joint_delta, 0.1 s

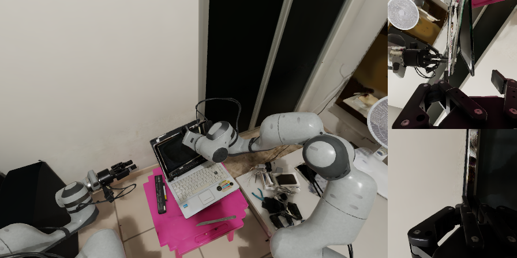R joints -32 39 67 -115 -145 156 26, 618 92 425, 77 46 -44, -38 -22 -90, 12. L joints -63 -71 107 -145 -29 142 99, 480 345 361, 53 -85 -5, 72 48 -51, 72. Camera -113 49 1234, 68 -2 -73, -4 -100 -2

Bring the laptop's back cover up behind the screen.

R501500500500501500500528 L500500500500500500500501
